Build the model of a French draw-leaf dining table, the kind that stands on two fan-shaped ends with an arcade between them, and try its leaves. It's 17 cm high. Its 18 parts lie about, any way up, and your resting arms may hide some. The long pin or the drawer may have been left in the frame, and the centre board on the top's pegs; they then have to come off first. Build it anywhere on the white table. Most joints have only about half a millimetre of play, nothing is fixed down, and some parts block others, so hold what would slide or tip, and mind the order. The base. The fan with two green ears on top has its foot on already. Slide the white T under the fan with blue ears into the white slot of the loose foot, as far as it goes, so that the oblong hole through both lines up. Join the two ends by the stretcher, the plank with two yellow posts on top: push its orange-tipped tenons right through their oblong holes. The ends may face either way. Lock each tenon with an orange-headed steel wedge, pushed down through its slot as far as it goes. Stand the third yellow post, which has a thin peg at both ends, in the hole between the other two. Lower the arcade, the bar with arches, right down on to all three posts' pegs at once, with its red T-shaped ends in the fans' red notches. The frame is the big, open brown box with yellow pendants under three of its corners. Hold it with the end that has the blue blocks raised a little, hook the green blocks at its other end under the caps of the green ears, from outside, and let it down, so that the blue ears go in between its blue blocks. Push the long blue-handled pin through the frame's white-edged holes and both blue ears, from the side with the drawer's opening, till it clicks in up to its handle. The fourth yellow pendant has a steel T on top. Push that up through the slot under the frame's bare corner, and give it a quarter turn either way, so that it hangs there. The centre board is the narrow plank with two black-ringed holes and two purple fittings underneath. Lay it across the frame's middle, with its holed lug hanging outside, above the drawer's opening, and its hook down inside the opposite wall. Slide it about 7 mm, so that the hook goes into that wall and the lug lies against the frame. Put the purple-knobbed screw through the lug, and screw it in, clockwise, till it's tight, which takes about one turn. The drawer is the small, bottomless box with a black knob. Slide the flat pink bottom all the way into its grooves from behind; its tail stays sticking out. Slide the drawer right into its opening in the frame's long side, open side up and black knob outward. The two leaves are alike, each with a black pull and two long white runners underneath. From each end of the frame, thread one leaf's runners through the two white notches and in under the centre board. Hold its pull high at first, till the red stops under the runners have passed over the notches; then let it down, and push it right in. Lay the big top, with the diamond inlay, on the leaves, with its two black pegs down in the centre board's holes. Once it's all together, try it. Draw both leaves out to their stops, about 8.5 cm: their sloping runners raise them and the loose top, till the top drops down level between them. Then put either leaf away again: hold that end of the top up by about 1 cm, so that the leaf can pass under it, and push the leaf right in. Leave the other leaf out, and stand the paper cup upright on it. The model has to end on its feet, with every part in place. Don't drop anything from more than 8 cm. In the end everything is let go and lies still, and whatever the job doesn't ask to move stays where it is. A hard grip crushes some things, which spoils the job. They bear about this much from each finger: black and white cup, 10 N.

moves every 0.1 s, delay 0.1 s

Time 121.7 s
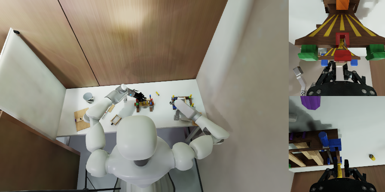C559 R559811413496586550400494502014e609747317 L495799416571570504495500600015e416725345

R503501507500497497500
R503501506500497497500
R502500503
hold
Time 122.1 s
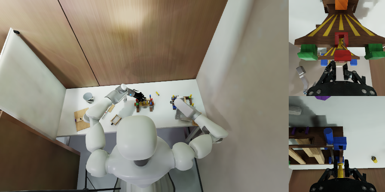C559 R560812415499586550400500497014e608748319 L495798417571570504495500600015e415725345

hold
hold
L499502500
L498503501499499500490
L498503501
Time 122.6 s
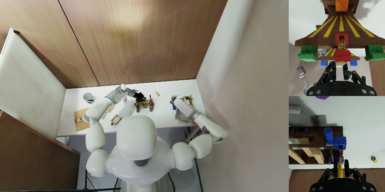C559 R560812415499586550400500497014e608748319 L495799417571571504494500600014e415725345

L499503500
L500504500
L501506500
L501506500
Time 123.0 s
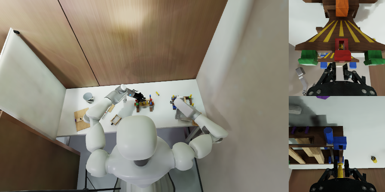C559 R560812415499586550400500497014e608747319 L494800417571570504494501600014e415726345

L501507499
L500505500
L500504500
L500503499
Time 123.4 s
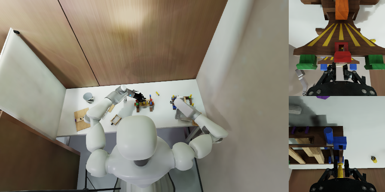C559 R560812415499586550400500497014e608747319 L494801417571570504494501600014e416727345

L500503499
L500503500
hold
hold
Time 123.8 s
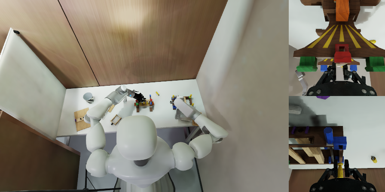C559 R560812415499586550400500497014e608747319 L494802417571570504494501600014e416728345

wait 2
L500502500
L500503500501499499490
L500504500
L499504499
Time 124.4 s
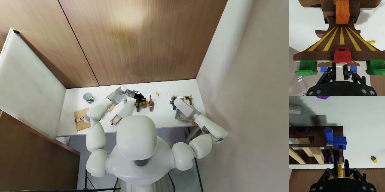C559 R560812415499586550400500497014e608747319 L495803417571570505493500600014e416728345

L499502500
L500502500
L500502499
L500502499
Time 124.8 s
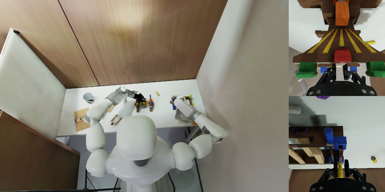C559 R560812415499586550400500497014e607748319 L494803417572570505493500600014e415728345

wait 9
R499510507 L499501500
R499520513 L499500500
R498523511 L499500500500500500517
R499519508 L499501500500500500517
R500511505 L498499500500500500514
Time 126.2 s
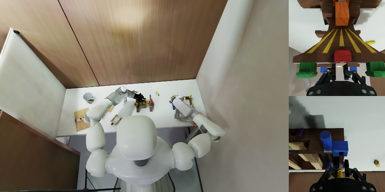C559 R560818420499586551400500497014e605750322 L494803417571570505493500600021e415728345

R500507502 L498496500500500500505
R499504500499500500485 L488486500
R499503499499500500485 L481478499
R499502499500500500493 L482480501
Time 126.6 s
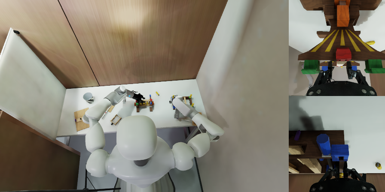C559 R560820421499586550400500497008e604751323 L491801417571570505493500600030e413727345

R499499499500500500493 L493489500
R499496499500500500493 L500496499
R500489500 L501497499
R501485501 L501497499
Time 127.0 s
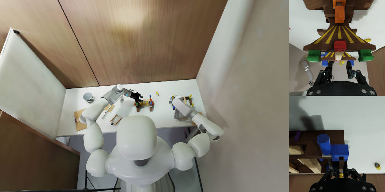C559 R559819420499587550400501496008e604750323 L488798417571570505493499600030e410724344

R501484503 L501497499
R501487502 L501497499
R500488502 L500498500
R500490502
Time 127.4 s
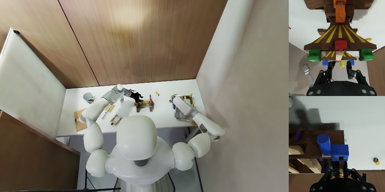C559 R560814420499587550400501496008e605749323 L488798417571570505493500600030e410724344

R500490501
R500490501
R501491502
R500494502
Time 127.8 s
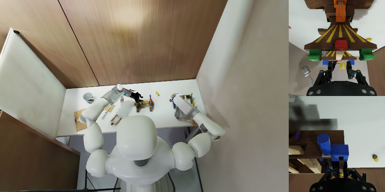C559 R559812420499587550400501496008e605748323 L488798416571570505493500600030e410724344

R501496501
R500498501
R500498501
R500498501
R500498501
R500498501
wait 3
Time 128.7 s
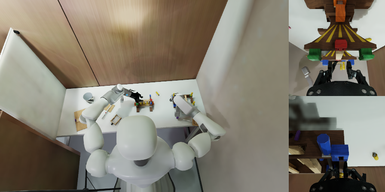C559 R560810420499586550400501497008e605748323 L488798417571570505493500600030e410724344

hold
R494486500500501504493 L485500499
R489472500500501508493 L470500499
R487464502500501510493 L462501499
R493476501500501506493 L476501498
R492477501501501506493 L481500498499499500493
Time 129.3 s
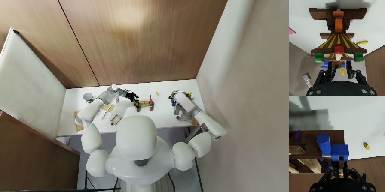C559 R555800420490586550401490498008e606745323 L477797416571570505493500600030e404723341

R488472499500501509493 L479499498499498499493
R486465501500501510493 L474499499499497499495
R492476501500500506493 L483500498
R493480502501500506493 L491497499498495498500
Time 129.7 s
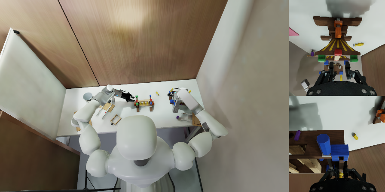C559 R550789420481585549402478499008e606743323 L468796416572569507490501599025e398722339

R490479500500501508493 L494494499497492496500
R488474501500502510493 L493492499497491496500
R488474501500501510493 L494492499497491496500
R484473501500501512493 L492491499496489496500
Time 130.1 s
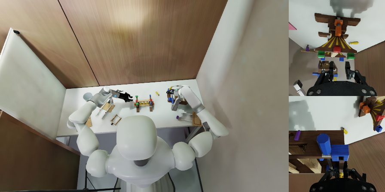C559 R545780420471582549406466501008e606742323 L465794416575565513479505598025e393722335

R481471501500502514493 L489490499495487495500
R484477500500502512493 L492492499496490495500
R481478500500501514493 L490493499495489495500
R475477500500501518493 L488493500494485494500
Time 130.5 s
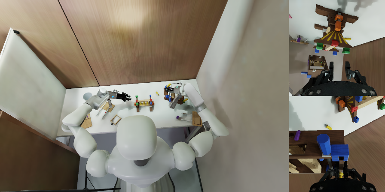C559 R538769420457576549414449503008e607740323 L461790416576561522463513592025e386721330

R485486500500501511493 L491495499496491496500
R485488499500501511493 L492498498495491496500
R477481500500502517493 L489497501493486494500
R472477499499502520493 L485500502492485493500
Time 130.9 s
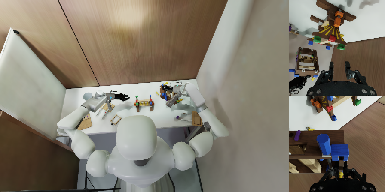C559 R530761420443566550426433505008e607741322 L457788416576557531449524583025e381721325

R473478499499502520493 L486502502491485493500
R473478499500501520493 L487506501490485493500
R473478498500501519493 L488506500490486492500
R473477499499502519493 L489506498489486492500
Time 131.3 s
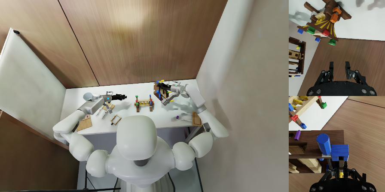C559 R519751419428547551449414508008e607743322 L451787418574552542435540565025e376723320

R471477499499501520493 L490506496488487492500
R471479498500501520493 L494504494488488491500
R472480498500502520493 L496503494488488491500e491510489
R471487498499501520493 L500501491487489490500
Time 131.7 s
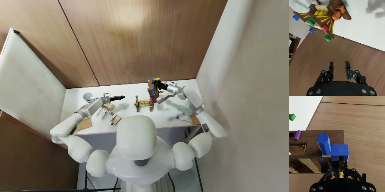C559 R508741419420526553476404511008e606747322 L447788417572549548431558544025e372725316

R471493498499501519493 L502499490487490489500
R471504498499501519493 L506497488487492489500
R471509497500501520493e487529502 L509495487487493489500
R475517498499501517493e486530501 L513494488487494488500
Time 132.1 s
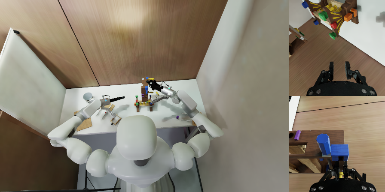C559 R496738419417503556505401512008e603753323 L448786414573546551438575522025e370728312

R478517498499500515493 L516493488486495487500
R483514499499501512493 L520496491486496487500
R486513499499501509493 L521498494488498488500
R491508498500500506493 L516502495492500493500
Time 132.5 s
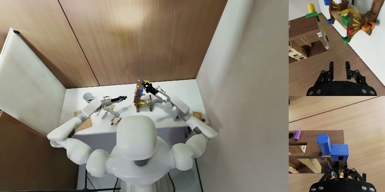C559 R489743418419487557524404513008e598763324 L455782411578539549454589502025e369729311

R497504499 L512503497494500494500
R499502500 L513502498494500493500
L513502498494501494500
L510502498495501496500
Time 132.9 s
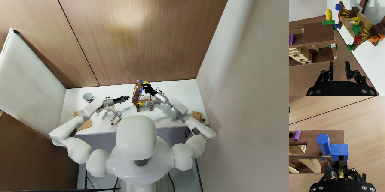C559 R487745418419485557527405513008e596765324 L459782411581535547463593494025e371730314

L509502499496500497500
L509502498496501497500
L509502498497501497500
L509502499497501497500
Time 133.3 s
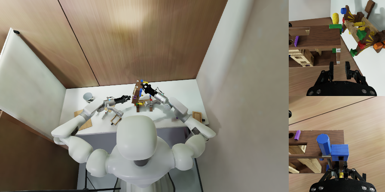C559 R487745418419484557528405513008e596765324 L462781411583533544469594489025e372731316

L508502498497501497500
L505502498
L503502498
L502502498
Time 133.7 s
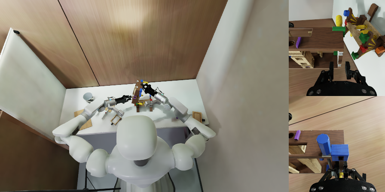C559 R487745418419484557528405513008e596765324 L464781411585531543472595487025e373731317

L502502498
L502502498
L502502498
L502502499
L501501499
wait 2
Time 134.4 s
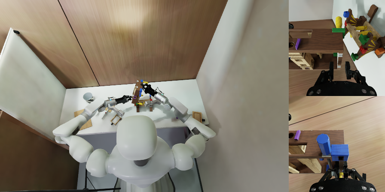C559 R487745418419484557528405513008e596765324 L465782411585531542472595486025e373731318

hold
L506503503
L510504506
L511504507
L508503506
L507502505
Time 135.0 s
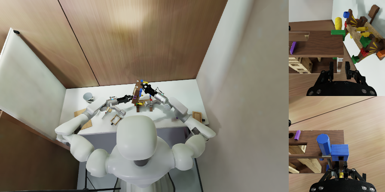C559 R487745418419484557528405513008e596765324 L468783413585531542472595486025e375732320

L507502504
L506502504
L506502504
L505501504
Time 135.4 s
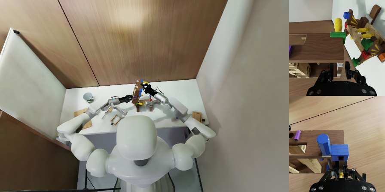C559 R487745418419484557528405513008e596765324 L471784414585531542472595486025e377733322

L504501503
L502500502500500500476
L500500501500500500476
L500499501500500500486
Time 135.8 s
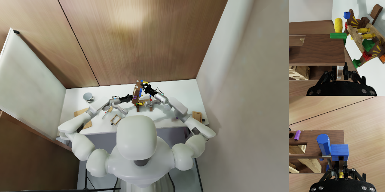C559 R487745418419484557528405513008e596765324 L472785415585531542472595486011e378733323

L500500501500500500493
L500500501500500500493
L500500501500499500493
hold
hold
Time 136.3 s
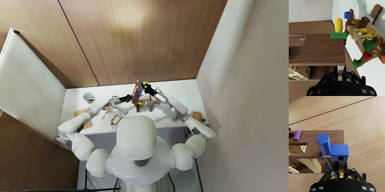C559 R487745418419484557528405513008e596765324 L472785415585531542472595486008e378733323

hold
hold
R500500499500500500514
R500500499500500500507
hold
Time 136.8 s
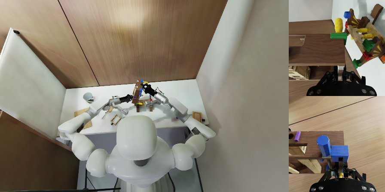C559 R487744418419484557528405513012e596765324 L472785415585531543472595486008e378733323

R502501502
R502501501
R501501501
hold
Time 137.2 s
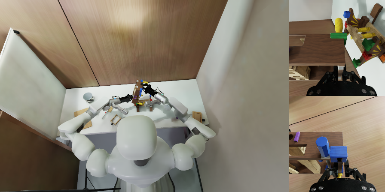C559 R487744418419484557528405513014e596765324 L472785415585531543472595486008e378733323

R502501499
R503501499
R507501495
R509501492
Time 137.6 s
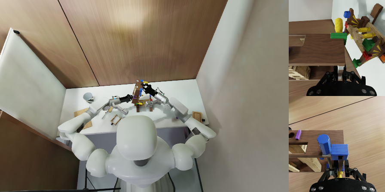C559 R488745417419484557528405513014e597765323 L472785415585531543472595486008e378733323

R510502493
R508502494
R506501495
R505501495
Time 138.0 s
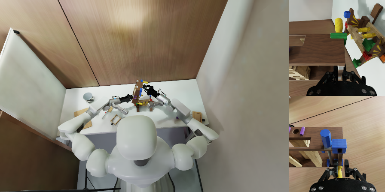C559 R492746415420484557528405513014e600763320 L472785415585531543472595486008e378733323

R505501495
R506501495
R504500497
R502500499
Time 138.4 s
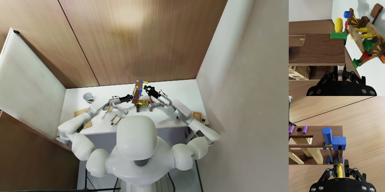C559 R494746413419484557528405513014e602763318 L472785415585531543472595486008e378733323

hold
hold
hold
R503507495500496493514
R507515491500493485514
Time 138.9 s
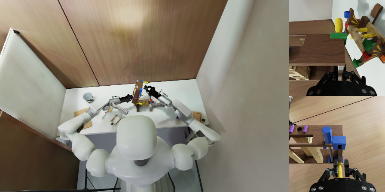C559 R494747412418486556526404513017e603762317 L472785415585531543472595486008e378733323

R511517493500492482509
R510517493500492482500
R510517494501492482500
R510517493501492482500
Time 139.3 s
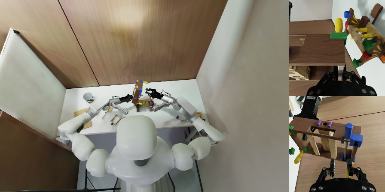C559 R497754408411507545500401515028e606756317 L472785415585531543472595486008e378733323

R511517494501492482500
R510517493501492482500
R510517494500492483500
R510516493500491483500
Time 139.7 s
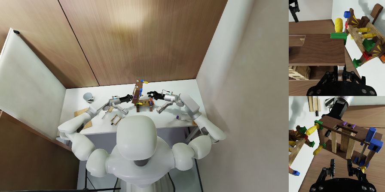C559 R502762405411530533472405511028e606752319 L472785415585531543472595486008e378733323

R509516493501491483500
R509515493501492483500
R509516493501492482500 L496492499501500508493
R508516492500491483500 L492483498503500517493
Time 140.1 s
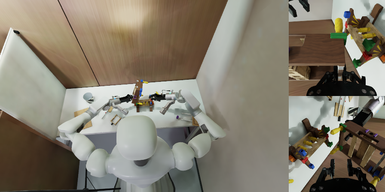C559 R506770401418552523448415505028e605749322 L472785415584534542470594486008e378732323

R506513493500492486500 L490477499504500519493
R506511495501494488500 L490482499504500519493
R505509496501495489500 L490490499504500519493
R505509496500495490500 L491493499504500519493
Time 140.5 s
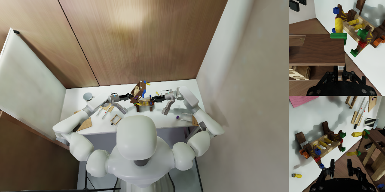C559 R509776398428568515431428498028e603747326 L468779413572554544445583489008e376723321

R502504497500497495500 L491496499503500520493
L492496498503500520493
L492496499504500519493
L492497498503500519493e509487505
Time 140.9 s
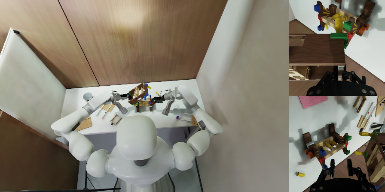C559 R510778397432572513427432495028e602746328 L463778412554571545424564491008e379715321

L491498498503500520493
L492497499504500519493
L492501499504500520493
L491507499503500520493
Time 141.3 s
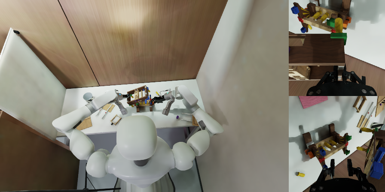C559 R510778397432572513427432495028e602746328 L459778411532582548409540492008e383710324

L492513500503500519493
L491517501503500518493
L504513506501500510493
L514507512
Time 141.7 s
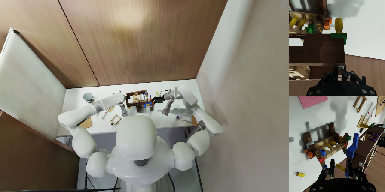C559 R510778397432572513427432495028e602746328 L457784411511586550402516493008e390706329

L514503514
L512502510
L510500508e509506508
L508500507e507506506
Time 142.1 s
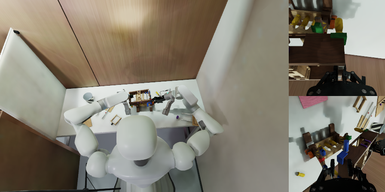C559 R510778397432572513427432495028e602746328 L462785415510586550401515493008e396707333

L506501506
L506500505
L505500505
L505500505
